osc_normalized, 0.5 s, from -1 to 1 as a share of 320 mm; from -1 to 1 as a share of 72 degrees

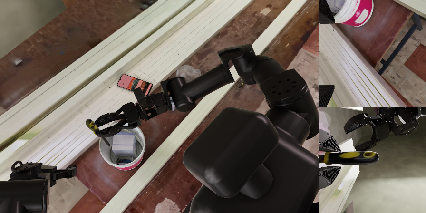R 468 64 264, 45 89 -4, 89 -45 -6, 26. L 489 245 231, 25 -34 -91, 79 61 0, 105. Camera 86 177 1140, 28 -33 -90, -77 -64 0

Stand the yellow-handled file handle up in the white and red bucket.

[-0.003, -0.004, -0.094, 0.000, 0.000, 0.000, 0.85, 0.000, 0.000, 0.000, 0.000, 0.000, 0.000, -1.00]
